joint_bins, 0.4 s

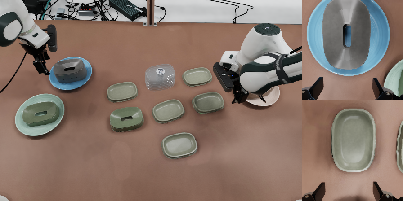R joints -2 20 22 -133 -15 150 -76, 484 -341 49, -1 -1 -100, 95 30 -1, 88. L joints 8 23 -16 -119 11 139 60, 585 457 92, 0 0 -100, -97 -25 0, 88. Camera 0 0 802, 51 0 -86, 1 -100 1

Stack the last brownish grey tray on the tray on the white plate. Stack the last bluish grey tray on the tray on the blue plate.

129 129 128 129 128 128 129 255 128 128 128 128 128 128 128 255
